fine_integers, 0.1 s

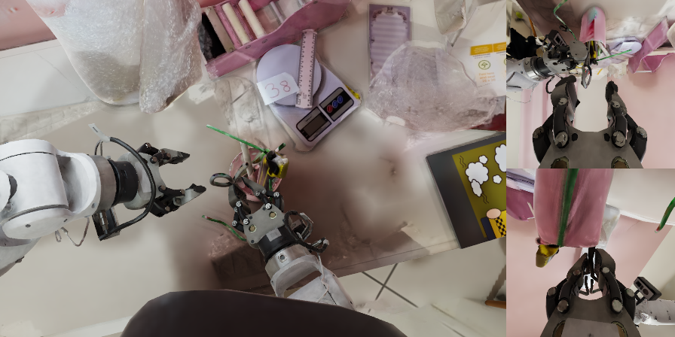R 372 39 131, 78 56 -28, -62 75 -22, 12. L 352 116 235, 30 -62 -72, 89 45 -1, 49. Camera 188 -3 1013, 23 3 -97, 12 -99 0
37153,3907,13095,-7732,16958,2757,1212,35214,11634,23542,12800,20855,-5267,4896

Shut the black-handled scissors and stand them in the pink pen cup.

37246,3803,12378,-7721,16970,2739,0,35212,11635,23543,12796,20855,-5255,4956
